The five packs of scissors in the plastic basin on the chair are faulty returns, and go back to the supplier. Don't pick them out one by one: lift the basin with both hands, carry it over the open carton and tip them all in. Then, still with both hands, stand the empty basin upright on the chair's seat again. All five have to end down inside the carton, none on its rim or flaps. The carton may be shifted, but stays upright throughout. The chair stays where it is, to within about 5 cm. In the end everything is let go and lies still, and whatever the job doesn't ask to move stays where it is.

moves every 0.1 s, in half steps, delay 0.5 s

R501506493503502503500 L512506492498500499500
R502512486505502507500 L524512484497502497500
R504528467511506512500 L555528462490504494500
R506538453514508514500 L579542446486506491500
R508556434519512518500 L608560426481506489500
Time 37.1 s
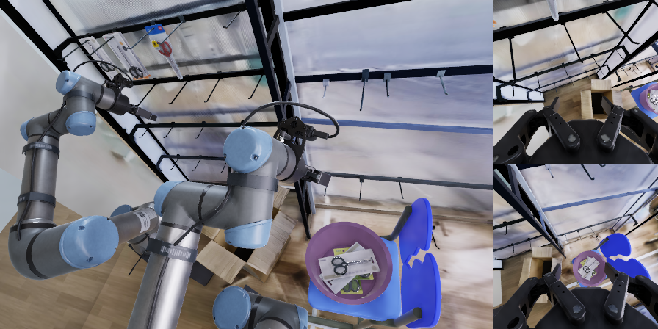C549 R500644350528587540583499444087 L358644449527588539582500443087

R511564428519510521500 L619570423479508488500
R513574422519512521500 L626576418477508486500
R514574423519510521500 L623580418479508485500
R516578422517512520500 L622582417479508485500
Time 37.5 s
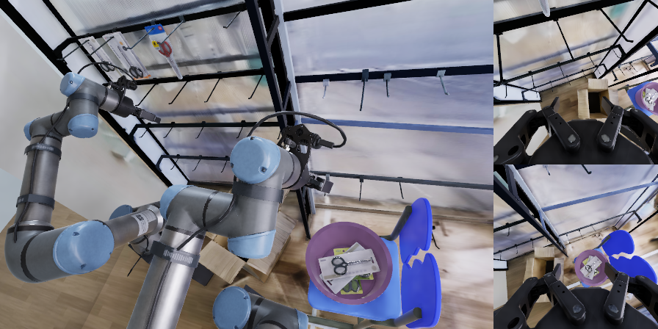C549 R501647347525587543581506442087 L364647445530589535581496442087

R517580423517510520500 L622584419477508486500
R517584423517510520500 L621588421477508486500
R519586424519510518500 L618590421477508486500
R519590427519510518500 L616592420477508486500
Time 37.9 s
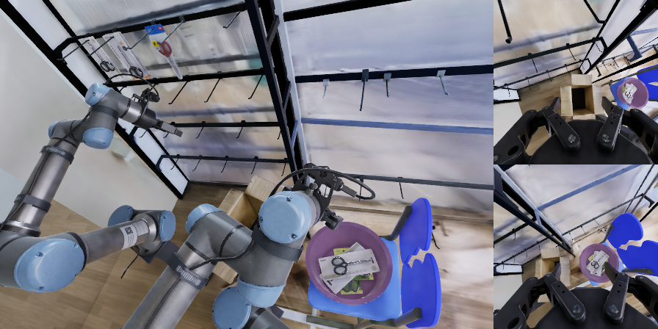C549 R502658335517585550576521438087 L383658432537590523578483440087

R519592430516510518500 L615594422477508486500
R519594430516510518500 L614598423477508486500
R521596431516510518500 L610600425477508486500
R521598434519510518500 L608602426477508486500
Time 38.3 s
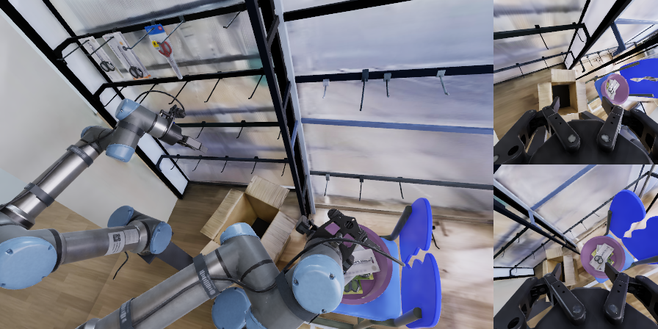C549 R505675319510579560567540437087 L408676416547588507572466440087

R523600435517510520500 L606604427477508486500
R520602439517512520500 L604606428477508486500
R520604441517512520500 L600606430477508486500
R521606447517512520500 L596610432475510487500
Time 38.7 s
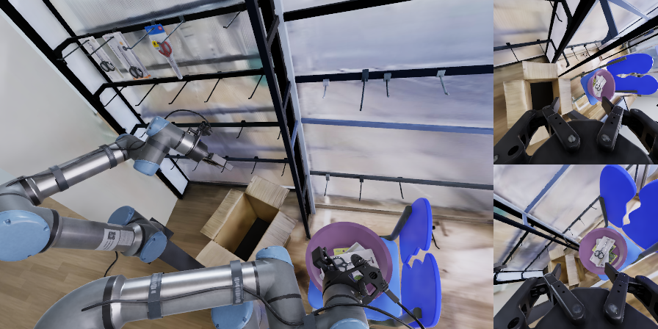C549 R509692306505573568557554438087 L430693401555583492565451442087

R524608450517510520500 L595612433476510485500
R525612458519510521500 L593614439474510484500
R524614462520512519500 L590618439474508484500
R520618473520512522500 L582620443472510484500
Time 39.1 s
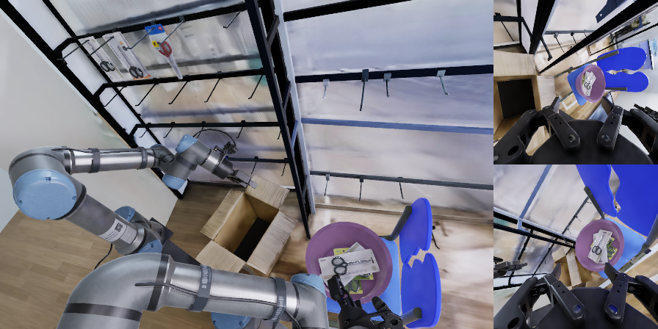C549 R513710294501566575545567441087 L449712388562576478557438447087

R521620478520512522500 L579624443470510483500
R519616493520512522500 L563618453470512483500
R517608501520512522500 L552610460473510483500
R511588512517510520500 L533590473477508486500
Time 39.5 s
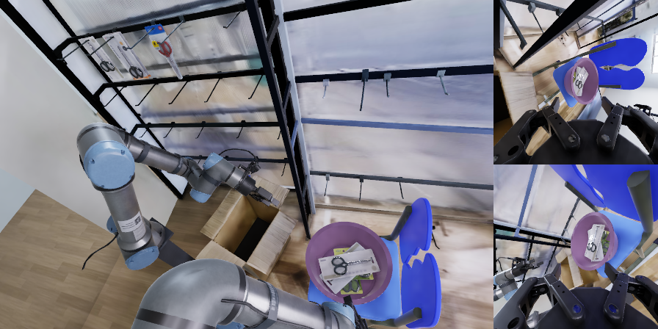C549 R517731286498556583531579447087 L467732376567564463547425454087

R510574516516508516500 L525574479481506489500
R506548515509506511500 L512548489486506491500
R505532512505504507500 L507532495492504494500
R502512504 L501514498
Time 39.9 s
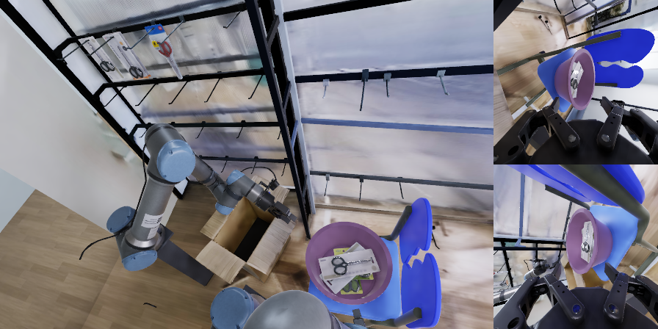C549 R520752283498545589515589456087 L480754367570548448535413467087

R500506503 L502506501
hold
hold
hold
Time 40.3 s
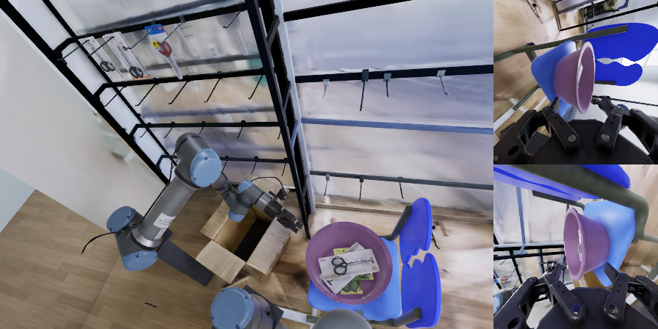C549 R522764285498536593505593464087 L484766363571537440528407475087

hold
R502506510 L509506495
R505512519 L517512488
R505520538503500500478 L533520476497500500478
R503524549503500500478 L543524468497500500478
R502522551502500501462 L544524466497500500461
R500518544500500500478 L536520470500500500476
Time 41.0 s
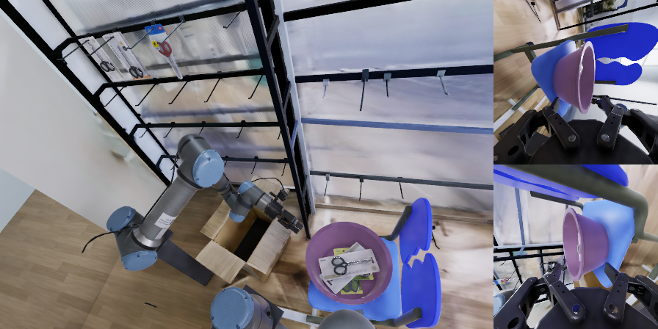C549 R522766286499536593504593464087 L485768363571536439527407476087

R500512528500500500468 L522512480500500500468
R499508520500500500484 L514508486500500500482
R501502508500500500460 L505504494500500500460
R499500504500500500467 L503502497500500500465
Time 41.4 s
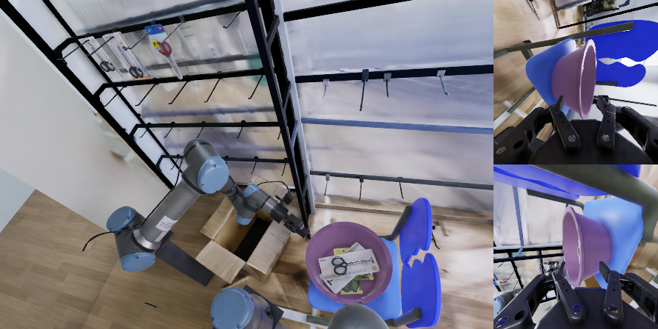C549 R523769292499535594504593465067 L491771359571535439527406477068

R500500500500500500466 L501500498500500500467
R500500500500500500478 L501500498500500500482
R499500502500500500484 L501498496500500500486
R499500502500500500484 L499498494500500500487
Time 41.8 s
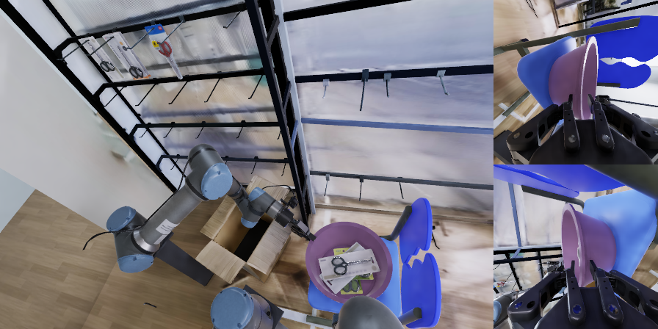C549 R523771298499535594504593465033 L495773356571535439527406477033

R499500502500500500484 L499498494501500498487
L498498496
L498498496
L498500496
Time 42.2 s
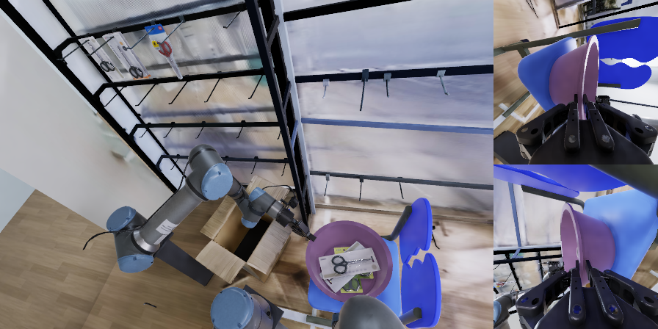C549 R523771298499535593504593465016 L495774356571535439527406477013

L498500496
L499500494
R496494502 L498492496
R496486502 L495484496
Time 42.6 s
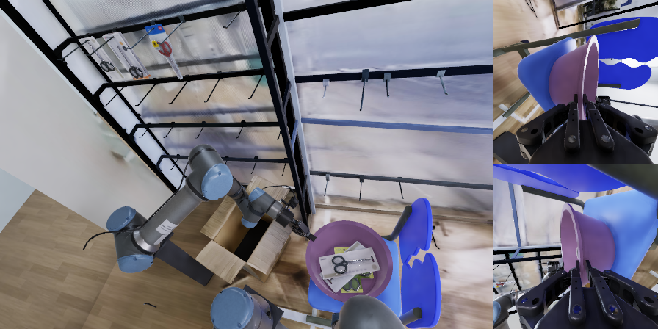C549 R523771298499536593504593464015 L496774356571535440527407477013

R489466507500498503490 L484462500
R483454512500496503490 L475448502500498500490
R464440525500492503490 L448432509500494503490
R450438531502488501490 L430428515500490503490
R432438544500484503490 L405428523500486503490
R424442551499482504490 L393434528499484504490
R417446559491482511490 L384448533491482508490
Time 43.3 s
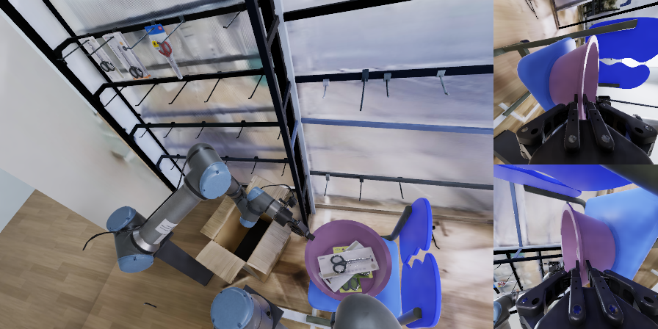C549 R522768298498535593504593465015 L494770356571536440527407477012

R416446560483482514490 L384458533483484512490
R419450563476482516490 L387472533476484514490
R421454564473482517490 L389476533473484517490
R425462565469484518490 L395482532472484518490
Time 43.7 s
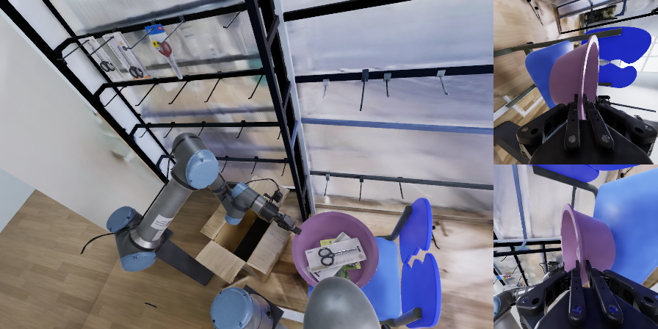C549 R512757305491535593505594465015 L480759360575538445532407479012

R427464562469484518490 L401484532469486518490
R433470559471486520490 L410486529472488518490
R437474557473488519490 L414486528473488517490
R444480552477490518490 L424486525477490515490
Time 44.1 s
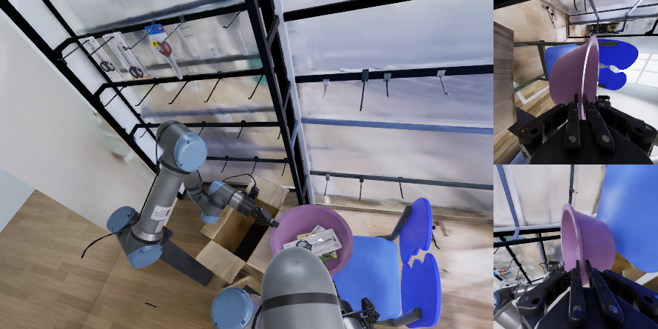C549 R497747316477544587501589455014 L458752367577538450541409494012

R449482549479490516490 L431486523478490513490
R452484546482490516490 L437484523480492515490
R450484544480492515490 L435486524482492516490
R447486547482492516490 L433484524482492516490
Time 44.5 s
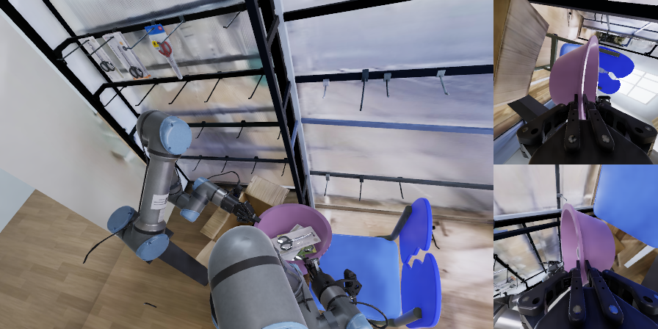C549 R484741327463556574496579439013 L440750373577539449552416515012

R445486548480492517490 L430486525482492516490
R437490554482490519490 L420482527480490517490
R430490556479490519490 L413482529480490517490
R417492561481490520490 L401480534482490519490
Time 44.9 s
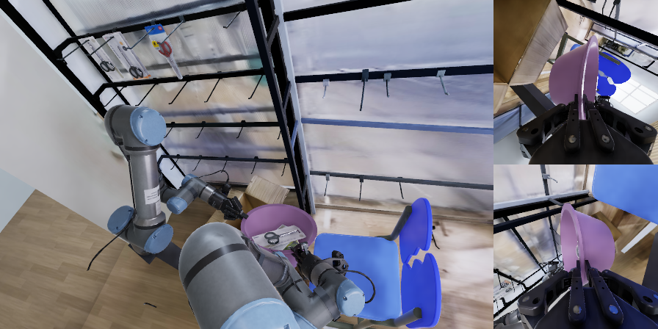C549 R474738336452561564492569428012 L427748378576539449559425530012

R409494562482490521490 L394480536482490519490
R399498559486490520490 L387480536486490520490
R395500553490490518490 L382482532489490517490
R396504543493490515490 L387484526494492513490
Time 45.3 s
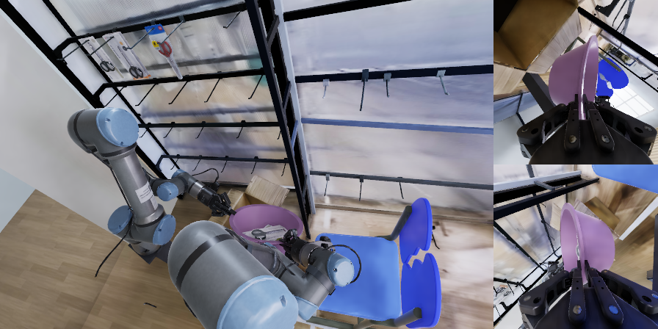C549 R464736345443562553489558419009 L413746383575541448564436542011

R400506536497492513490 L392486520497494510490
R420506524499494507490 L416490513501496508490
R435504516501496506490 L434492507501496506490
R460502508 L459496502
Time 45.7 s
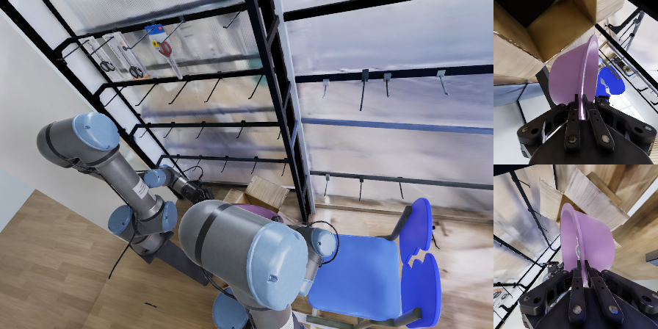C549 R450736355433560543488549413009 L396743389573544448568448552011

R472502505 L473498501
R489500501 L491500498
R496500502 L497498497
hold
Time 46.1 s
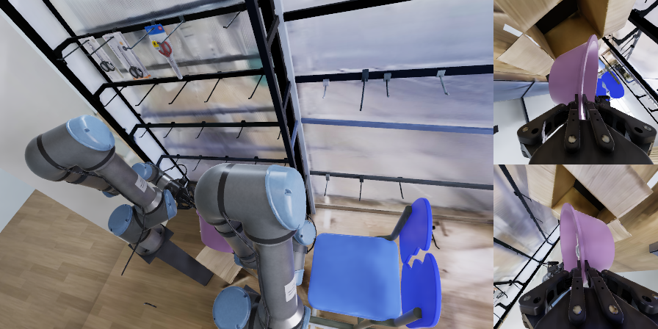C549 R431737362426556538488545412009 L375740393572549450570455556011

hold
hold
hold
R500498503497498503490 L501500498496500502490
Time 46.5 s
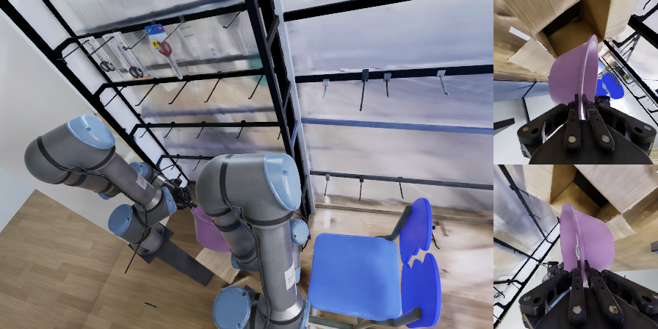C549 R426737363425555538489545411009 L370740394572550451569455556011

R502498504493498505490 L503498500492500504490
R504494511483500512490 L505498504481500510490
R506492515474500515490 L506498508473500514490
R507494519467500517490 L508500512466500519490
R509496518467500517490 L509500511465500517490
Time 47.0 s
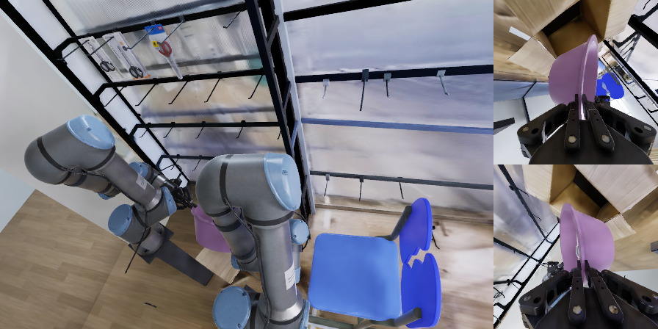C549 R426737363425555537489545411009 L370740394572550451569455557010

R509498518467500517490 L509502511465500517490
R509500520467500517490 L509502511465498517490
R509500523467500517490 L510504513465500517490
R511502525466500519490 L512506517465500517490
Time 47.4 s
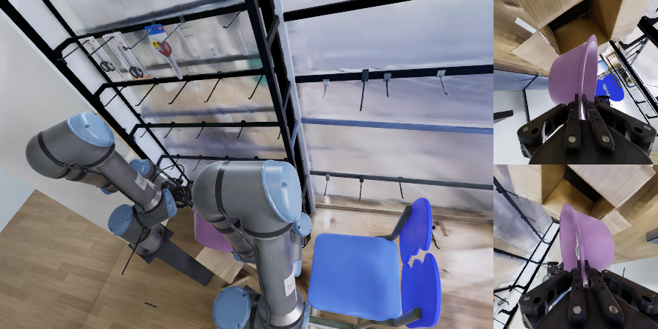C549 R427737364421554530486532406009 L371739395568548445572468561010

R514502527466500519490 L513506519463500516490
R514504530466500519490 L515506520463500519490
R516504531466500519490 L515504523463500519490
R516504534466500519490 L516504524463500519490
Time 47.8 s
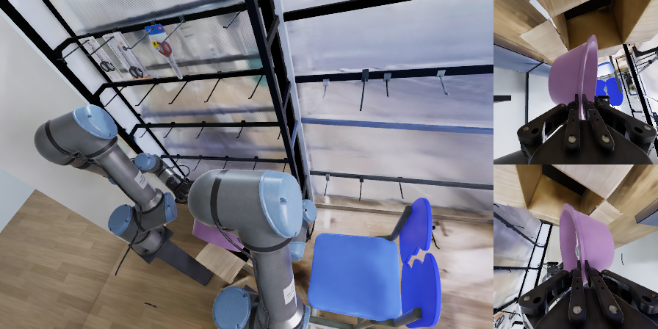C549 R428737368416550518484509402009 L372740398563542435574490566010

R517502535466500519490 L517502527463500516490
R517502535466500519490 L517502527465500517490
R516502531466500519490 L516502524465500517490
R514504530467500517490 L515502523467500517490
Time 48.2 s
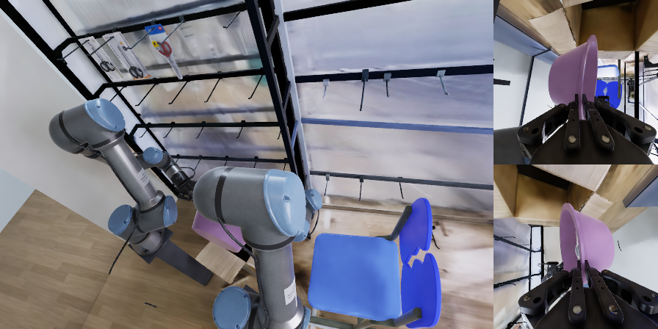C549 R431738372410543508484485402009 L374741402559533426574514566010

R512504526473500514490 L513502519470500514490
R509504523477500512490 L510502516474500512490
R507504516481500510490 L508502509478500510490
R506502515485502508490 L506502508484500510490
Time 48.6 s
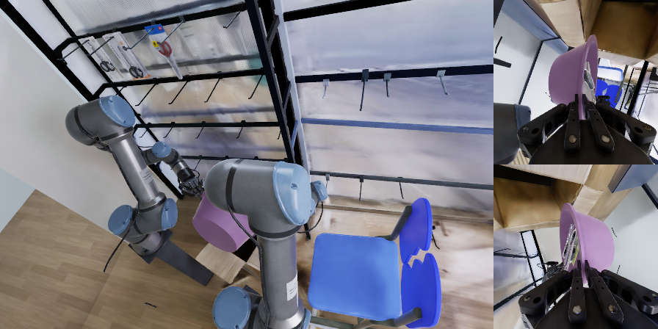C549 R434739378405533499488461409009 L377742407556522420571537560010

R504502508491502505490 L505502504491500505490
R502500507495502503490 L503500503493500502490
R502500504 L503500500
hold
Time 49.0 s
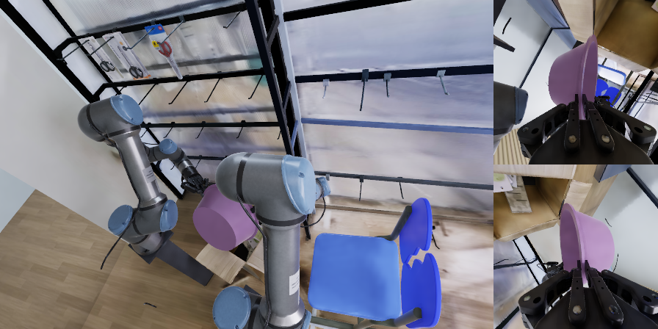C549 R436740383403524494492445417009 L379743411554513417567553551010

hold
hold
hold
R497498497507500498490 L499498494506500499490
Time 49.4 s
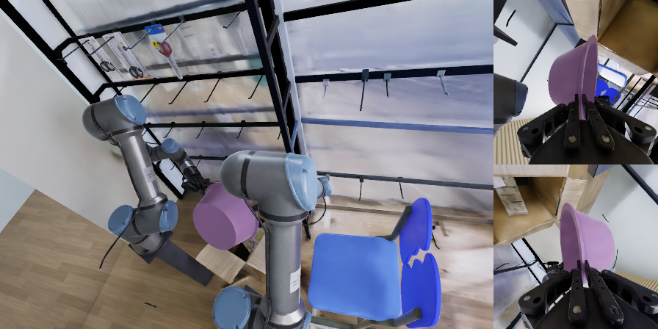C549 R437740384402520493493439421009 L379743412554509416565559548010

R495496493512500495490 L499496492512500495490
R488492480528500485490 L492494478528500485490
R482488469541500479490 L486494470541500479490
R476488460549498476490 L482492462549500476490
R476490460549498476491 L482494462549500476490
R476490460549500476490 L482494462547500474490
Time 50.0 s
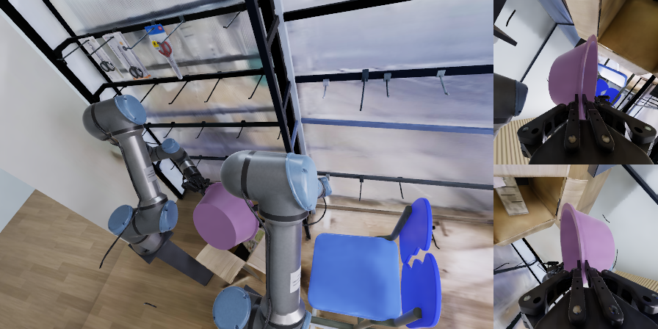C549 R437740383402521494493441420009 L379743411554510416566558549010

R476490460549500476490 L482492462546500476490
R480488462549500476490 L483490465546500476490
R480488465547500474490 L486490467547500474490
R483490470547500474490 L487492471547500474490
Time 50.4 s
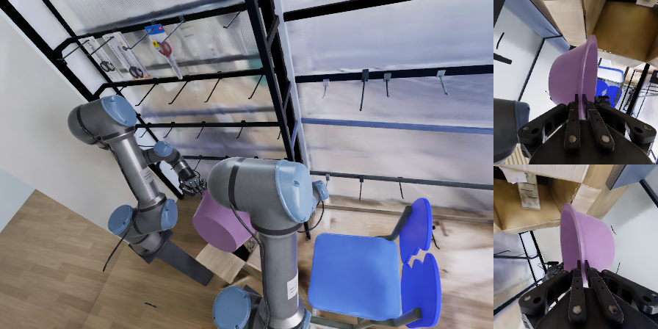C549 R434739378406534500487464408009 L376742406556524421572535561010

R485492474546500476490 L489492475546500476490
R488494477546500476490 L491494480545500478490
R487498478545500478490 L493496481545500478490
R504500480538500480491 L510502482538500480490
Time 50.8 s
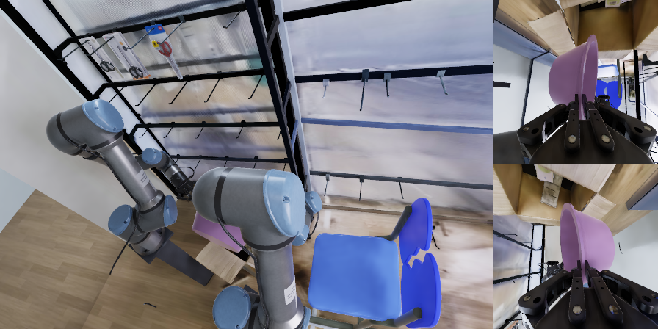C549 R430738371411545511484492402009 L373741400560536429575507566010

R519502480530500483491 L527504483531500482490
R563498474517504486491 L572508482516504484490
R591494469507506488491 L603510479506506487490
R618490458504508485490 L632514470502510486490
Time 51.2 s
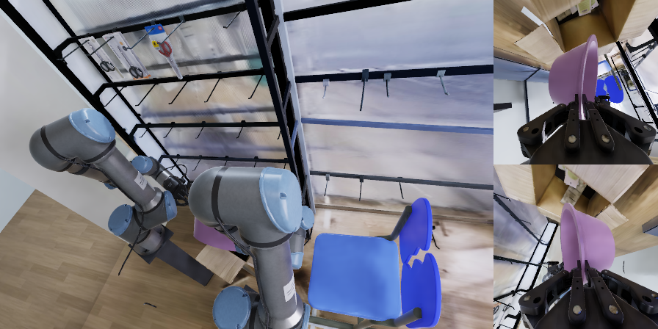C549 R427736365420553528485528405009 L371739396567547443573472563010

R619490451508508484490 L634516464506510484490
R618496437515510479490 L637520455514512480490
R612498432521512475490 L633520453519512477490
R600504430525512474490 L622520451523512475490
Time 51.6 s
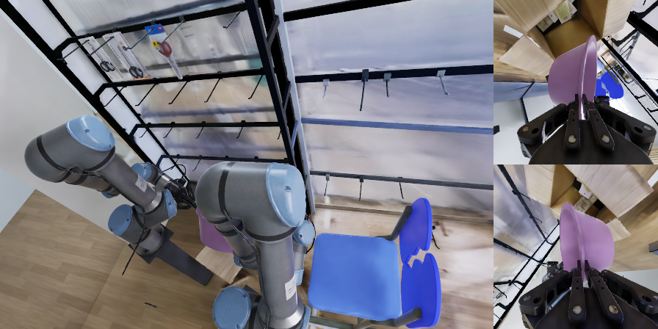C549 R433737361427556538488545411009 L378740393572548450569454556010

R589508431525512476490 L612518453522512477490
R575512435525510479490 L598516457521512478490
R568514440525510479490 L590514461522512480490
R560516443525510479490 L585512464524512481490
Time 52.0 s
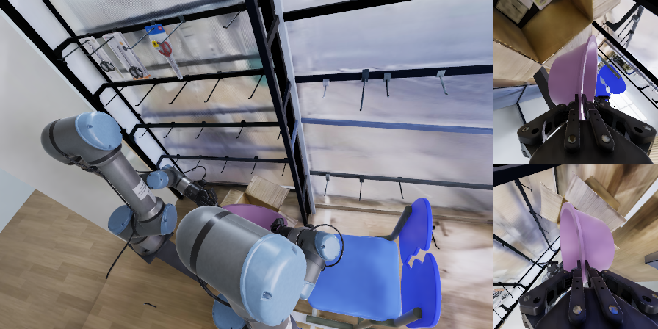C549 R455736351436561546488551415009 L403744387574543448567443548010

R560518443527512481490 L585512464525512479490
R564522439529512480490 L592512462528512479490
R569526436532514477490 L599510460531514476490
R577534429535516477491 L612510456532516477490
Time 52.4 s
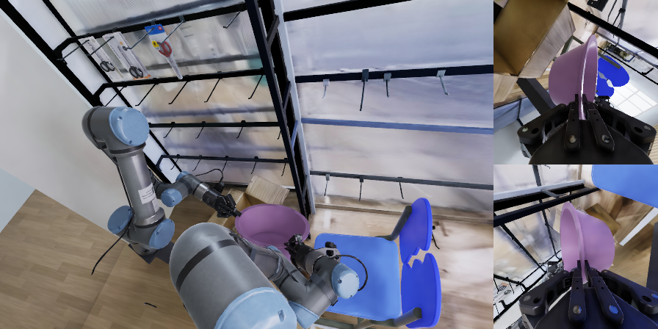C549 R472738338449562560491566425009 L424747379576540449560427533010

R583538426536518475491 L619512454535518477490
R590546424535520480491 L628516450534520479490
R590552427532520480491 L629520452532522480490
R589556434523520485491 L629532454521522484490
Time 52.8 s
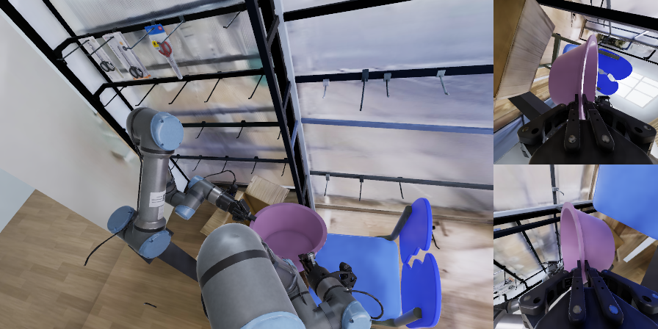C549 R483741327462556574496579438009 L440750373578538450551416515010

R585556438516518487491 L624540455513520487490
R575554448506516492491 L607552462505518491490
R566552456502514494491 L594556466502516494490
R548552470497512497491 L571558474500512497490
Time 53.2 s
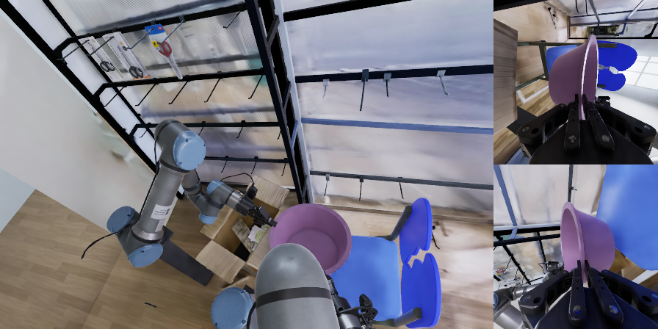C549 R499749314479542588502591458009 L462752366577538450539408490010

R540552476498510499491 L559556476498510499490
R526548485 L535550483498506499490
R517542488 L524542486
R507530495 L509528489
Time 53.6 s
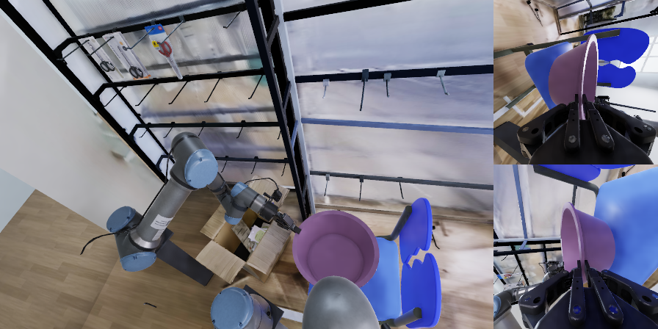C549 R515759303493535594505594466009 L484760359574537444530407478010

R503522497 L506520492
R497510500 L501508493
R497504500 L501504493
L499500494
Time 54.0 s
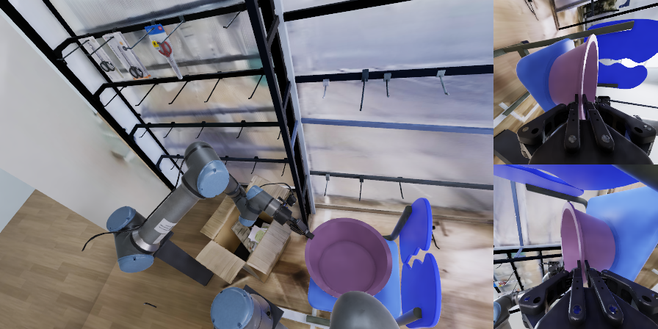C549 R522768298498535594504593465009 L494770356572536440528407477010

L499500494
L499500494
L499500494
L499500494
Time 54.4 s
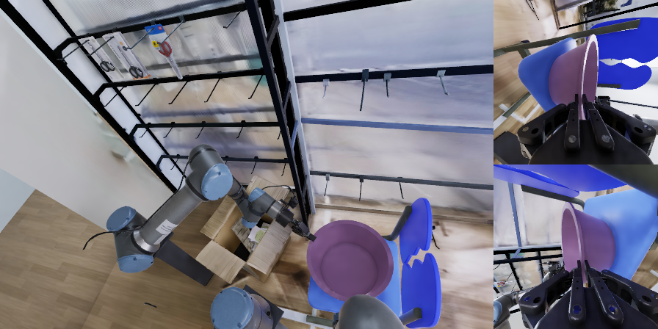C549 R523771298499535594504594465009 L496774356572536440527407477010

L499500494
R497502500500502500540 L499500494500502500540
R497502500500502500540 L499500494500502500540
R498502499500500500540 L499500494500502500540
R501500498500500500540 L498498499500502500540
R502496491498500499540 L495496503500500500540
R502494488498500499540 L491494508500500500540
R500484469497500500529 L476482522503500503530
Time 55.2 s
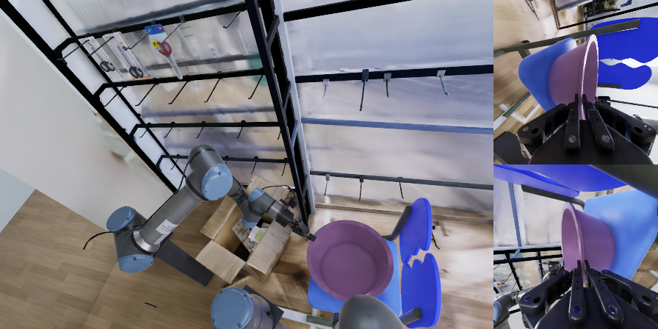C549 R523771298499535594504593465015 L496774356571536440527407477015

R501476452496500499517 L462472530505500507518
R503454427488500498505 L437448541514500517505
R503440419483500499500 L422432547521500525500
R502428426477500499500 L413414542528500532500
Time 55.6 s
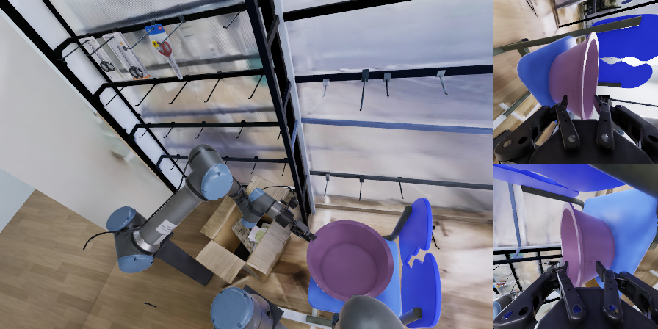C549 R522771297499536593504593465064 L495774355571536439527407477063

R502430439474500499500 L412412533530498533500
R502434460472500500500 L413408523531498534500
R502436470473502501500 L412404521530500536500
R500438484474502499500 L413402513530500536500
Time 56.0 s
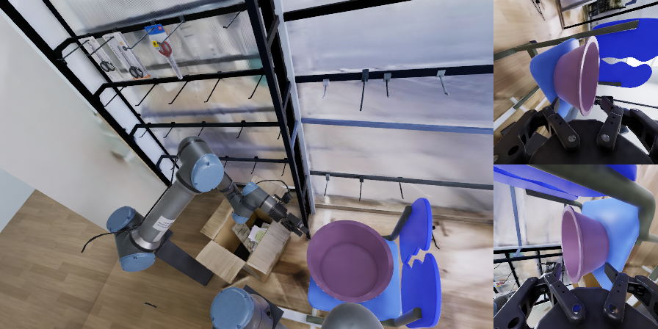C549 R522766288499540592504592460087 L486768361568544441534410472087

R501440490474500499500 L411402509530500536500
R500448500477500499500 L418410505528500532500
R500456503480500499500 L427418504524500528500
R499470504487500500500 L449444502516500518500
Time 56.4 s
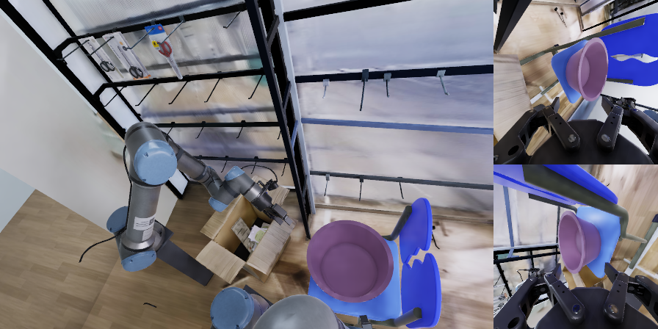C549 R523753277499554584504584446087 L470752367556568452552426457087

R499480504490500499500 L466460503510500513500
R499492504 L486484501505500507500
L494490501
hold
